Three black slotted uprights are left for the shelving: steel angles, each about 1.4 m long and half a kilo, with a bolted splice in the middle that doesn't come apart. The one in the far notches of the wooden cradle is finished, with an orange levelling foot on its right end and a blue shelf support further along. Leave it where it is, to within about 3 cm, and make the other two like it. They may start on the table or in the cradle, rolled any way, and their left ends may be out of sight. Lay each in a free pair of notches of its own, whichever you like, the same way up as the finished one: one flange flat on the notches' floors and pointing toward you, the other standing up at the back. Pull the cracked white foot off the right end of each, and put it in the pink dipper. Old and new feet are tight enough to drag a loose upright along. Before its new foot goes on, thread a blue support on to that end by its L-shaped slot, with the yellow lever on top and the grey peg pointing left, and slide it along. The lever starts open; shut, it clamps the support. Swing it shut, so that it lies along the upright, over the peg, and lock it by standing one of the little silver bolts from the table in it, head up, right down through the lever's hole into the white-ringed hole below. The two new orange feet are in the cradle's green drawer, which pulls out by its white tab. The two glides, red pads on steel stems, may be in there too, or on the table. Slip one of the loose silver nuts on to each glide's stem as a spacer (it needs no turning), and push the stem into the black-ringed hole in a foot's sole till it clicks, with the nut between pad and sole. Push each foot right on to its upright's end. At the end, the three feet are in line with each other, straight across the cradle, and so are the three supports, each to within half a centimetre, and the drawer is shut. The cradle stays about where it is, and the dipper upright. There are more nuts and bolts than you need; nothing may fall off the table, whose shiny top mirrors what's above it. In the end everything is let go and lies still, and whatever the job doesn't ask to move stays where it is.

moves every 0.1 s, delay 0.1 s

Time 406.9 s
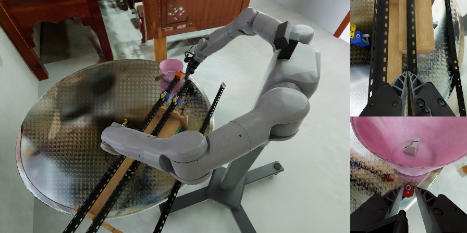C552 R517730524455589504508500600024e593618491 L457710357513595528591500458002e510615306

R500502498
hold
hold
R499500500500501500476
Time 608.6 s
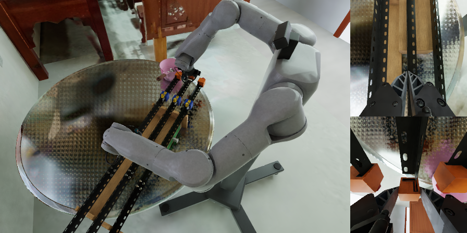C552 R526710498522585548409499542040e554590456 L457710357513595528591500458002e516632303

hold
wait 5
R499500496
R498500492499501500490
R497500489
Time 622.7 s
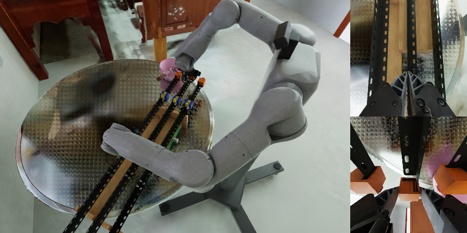C552 R526710497522585547410500543040e553590456 L457710356512595528591501459002e516632303

L501500502
L501500501
L501500502
L501500502
L501500501
L501500502
L501500502
L501500502
L501500502
L501500502
L501500502
L501500502
R498501498499500499490 L501500501
R497502495499500497490 L501500501
R496502495 L501500502
R496502495 L501500502
R497501495 L501500502
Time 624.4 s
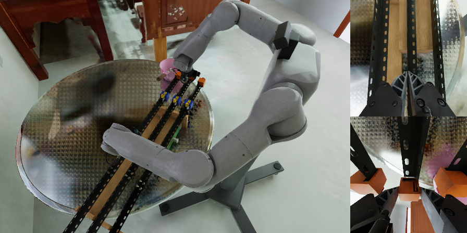C552 R526710496525585546410502543040e553591455 L457710356512595528591501459002e516632303

R497501496 L501500502
R497501495 L501500501
R497501494 L501500501
R497501494 L501500502
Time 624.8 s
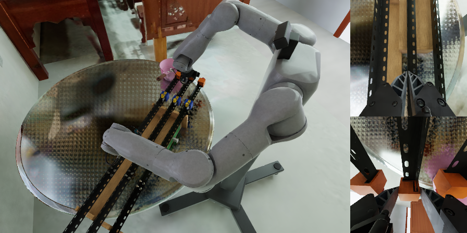C552 R525710494525585547410502543040e552592454 L457710356512595528591501459002e516632303

R497501494 L501500502
R497501494 L501500502
R497501495 L501500502
R498501497 L501500501
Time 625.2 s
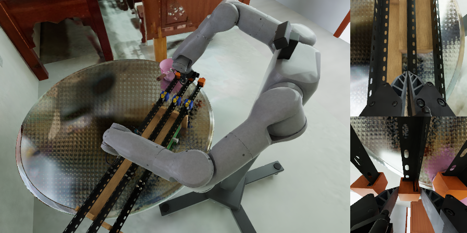C552 R524710493525585546410502543040e552592454 L457710356512595528591501459002e516632303

R499500498 L501500501
R499500498 L501500502
R499500498 L501500502
R499501498 L501500502
R499501498 L501500502
R499500498 L501500501
R499500498 L501500501
R499501498 L501500502
L501500502
L501500502
L501500502
L501500501
L501500501
L501500502
R498500496 L501500502
R497500493 L501500502
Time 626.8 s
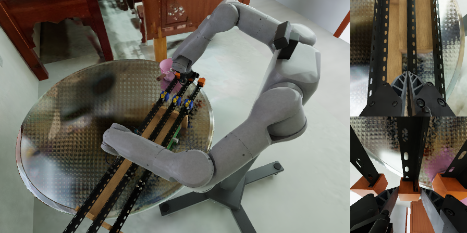C552 R524710492525585547410502543040e552592453 L457710356512595528591501459002e516632303

R496500492 L501500502
R495501491 L501500502
R495501491 L501500501
R497501494 L501500501
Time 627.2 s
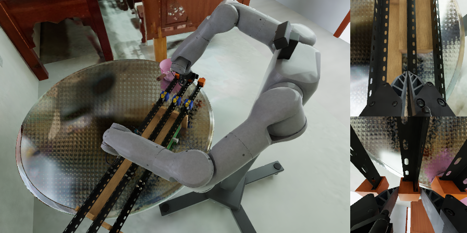C552 R523710490525585547410503543040e551592452 L457710356512595528591501459002e516632303

R498501495 L501500502
R497501494 L501500502
R498500496 L501500502
R499500497 L501500502
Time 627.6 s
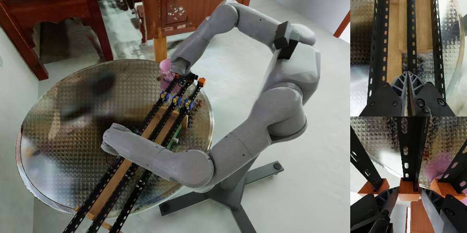C552 R522710489525585547410502543040e551592451 L457710356512595528591501459002e516632303

R499501497 L501500502
R499501498 L501500502
R500500500 L501500502
L501500502
L501500501
L501500502
L501500502
L501500501
L501500502
L501500502
L501500501
L501500502
L501500502
L501500502
L501500502
L501500502
R500501500500500500517 L501500502
R500501500500500500517 L501500501
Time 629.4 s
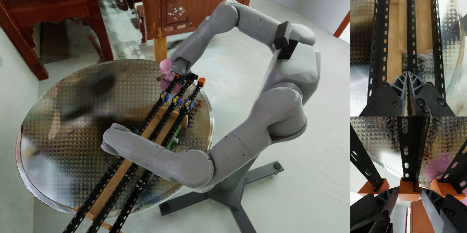C552 R522710489525585546410503543041e551592451 L457710356512595528591501459002e516632303

R500500500500500500514 L501500502
L501500502
L501500502
L501500502
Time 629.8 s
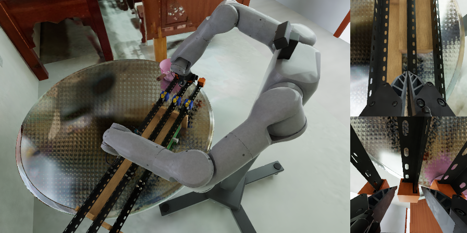C552 R522711488524585546410503543056e551592451 L457710356512595528591501459002e516632303

L501500501
L501500502
L501500502
L501500501
L501500502
L501500502
L501500501
L501500502
L501500502
L501500502
L501500502
L501500501
L501500502
L501500502
R500489500 L501500501500500500514
R500478500 L501500501500500500508
R500473500 L501499501500500500513
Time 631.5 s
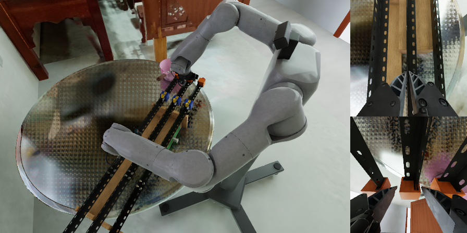C552 R523708488525585546410503543056e551590451 L457710356513595528591500458008e516632303

R501474500 L499498501500500500507
R510483496498500502500 L499495500500500500512
R518491493497500503500 L498492499500500500508
R525496491496500502500 L496478494500500500505
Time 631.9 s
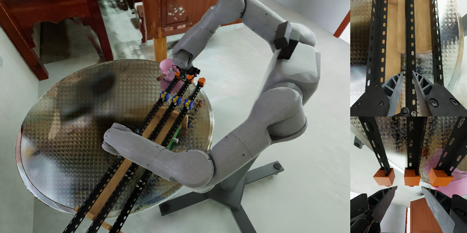C552 R525700488523586546410502543056e555581452 L458710356513595528591500458022e516631303

R525498491496500502500 L495467490
R519499492497501502500 L493469491
R517499493497501502500 L499473487
R517500493497500502500e509489503 L506473482e508481478
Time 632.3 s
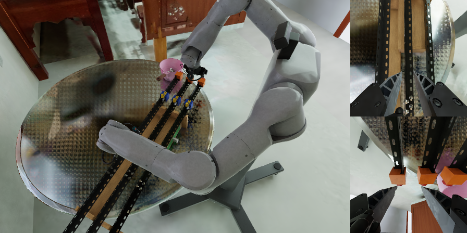C552 R534699485521588542410501543056e560575455 L458701353514595528591499458025e516628299

R518500493498500502500e508489502 L506473479e510480477
R511499496 L502483485
R506502498 L502486489
R502504499 L504486490
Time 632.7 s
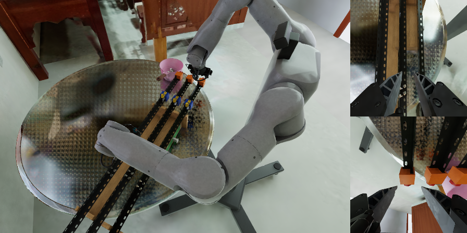C552 R539699483519590540410500543056e562572456 L461694346514595528591499458025e519622293

R503505498 L503485489
R503505498 L502487492
R502504498499500500500 L501489494
R502503498 L500490495
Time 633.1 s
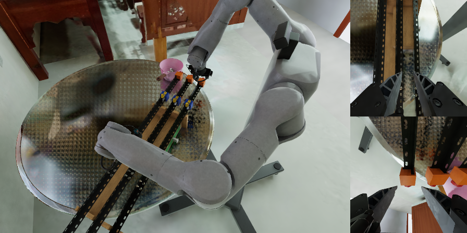C552 R540700483519590540410500543056e562572457 L463690342514595528591499458025e522621289

R501503499 L500491496
R501503498 L499491497
R501503498 L499492498
R501503499 L499492498
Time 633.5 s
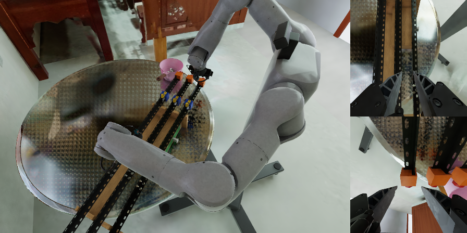C552 R540701483519590540410500543056e562573457 L463688341514595527591499458025e523620288

R501503498 L500492497
R501503498 L499493498
R500502499 L499495499
R500501499 L499496501
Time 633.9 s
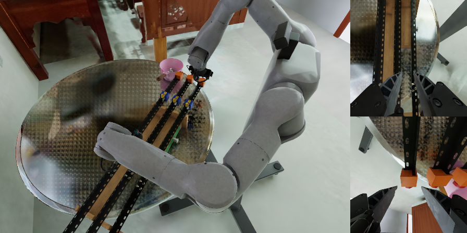C552 R540701483519590540410500543056e562573457 L464687339514595528591499458025e523619287

R500501499 L498496501
L498496501
L498496501
L498496501
L498496501
L498496501
L498497500
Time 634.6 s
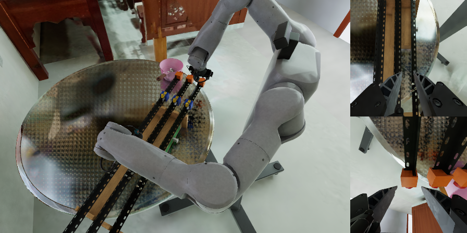C552 R541701483519590540410500543056e562573457 L464686340513595528591499458025e523619287

L499499500
hold
hold
R500505499
R500510499499500501500
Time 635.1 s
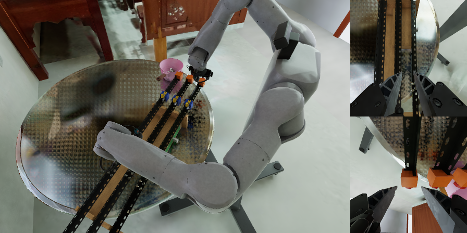C552 R540702482519590540410500543056e562573458 L464686340513595528591499458025e523619287

R501508500
R500507500
R499508501
R500508500
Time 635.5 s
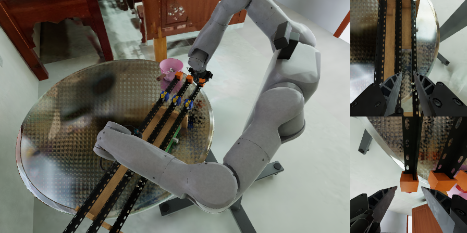C552 R540705482518590539410499543056e561576459 L464686340513595528591500458025e523619287

R501504500
R500503500
R500504500
R500505500
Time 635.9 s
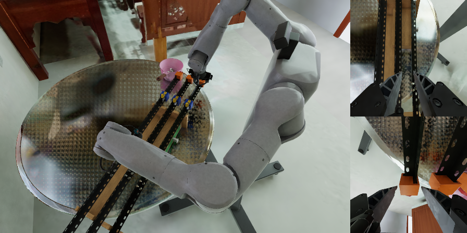C552 R540707482518591538410500543056e560577459 L464686340513595528591500458025e523619287

R500505500
R500505501
R500503501
hold
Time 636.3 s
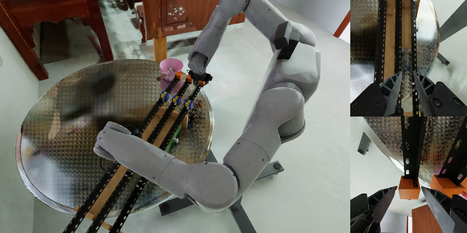C552 R540709482518591538410500543056e560579459 L464686340513595528591500458025e523619287

R500499501500500500460
R500499501500500500460
R500499501500500500460
R500499501500500500461
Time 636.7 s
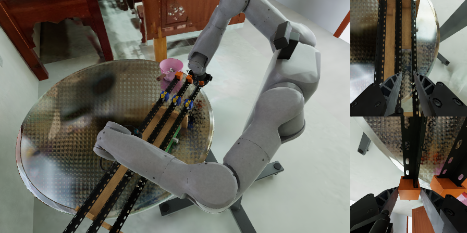C552 R540709482518591538410500543040e560579459 L463686340513595528591500458025e523619287

R500499501500500500461
R500500501500500500461
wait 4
R500500500
R499500499
hold
R499500498
R499499498
R499500498
R499500498
R499500498
R499500498
R499500498
hold
hold
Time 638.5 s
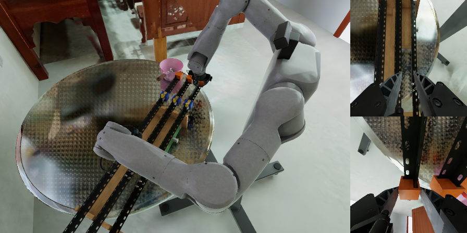C552 R540709482518591538410500543040e560579459 L463686340513595528591500458025e523619287

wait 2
R500500500500500500519
R500500500500500500519
R500500500500500500516
hold
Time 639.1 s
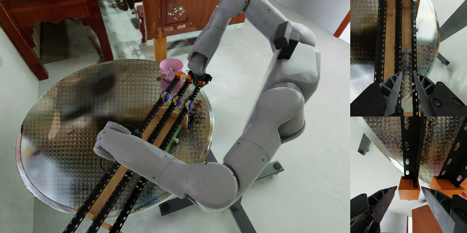C552 R540709481518591538410500543057e560579459 L463686340513595528591500458025e523619287

hold
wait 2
R500485501
R500471501
R504465500498500501500
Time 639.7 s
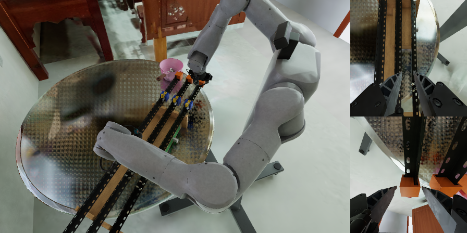C552 R540706481519591538410500543058e561576459 L463686340513595528591500458025e523619287

R509467497496500502500
R519474494492500504500
R524482493490499506500
R525487493490500505500
